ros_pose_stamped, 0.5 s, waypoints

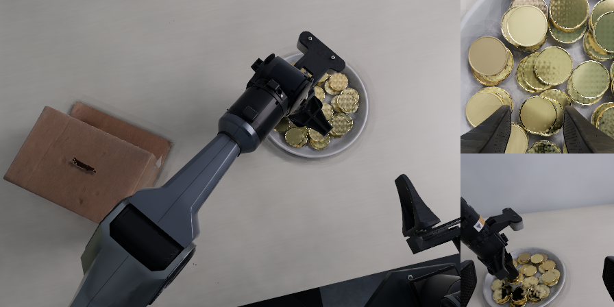R 180 -274 214, 97 15 -20, 13 -98 -14, 100. L 366 -154 34, 17 -27 -95, -84 -54 0, 40. Camera 144 7 769, 20 -4 -98, -20 -98 0
right_pose: {position: {x: 0.1801, y: -0.2742, z: 0.2139}, orientation: {x: -0.774, y: -0.007, z: -0.626, w: 0.093}}
right_gripper: {position: 0.0998}
left_pose: {position: {x: 0.3665, y: -0.1536, z: 0.0342}, orientation: {x: 0.866, y: -0.474, z: 0.141, w: 0.077}}
left_gripper: {position: 0.0403}

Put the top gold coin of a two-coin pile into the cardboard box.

left_pose: {position: {x: 0.3664, y: -0.1544, z: 0.0197}, orientation: {x: 0.867, y: -0.471, z: 0.143, w: 0.082}}
left_gripper: {position: 0.0396}
